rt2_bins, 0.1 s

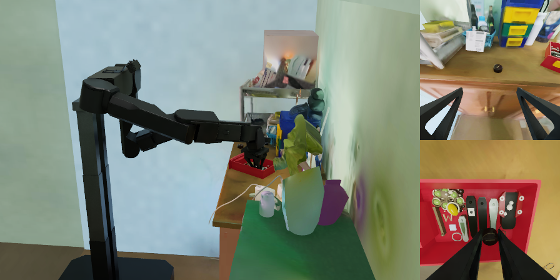R 633 -92 28, 14 12 -98, 82 -58 5, 27. L 450 235 41, 94 2 -35, 3 -100 2, 99. Camera 605 -1768 761, -10 93 -34, 99 10 0

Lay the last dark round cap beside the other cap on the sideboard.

0 128 128 129 128 128 128 209 128 128 128 128 128 128 2
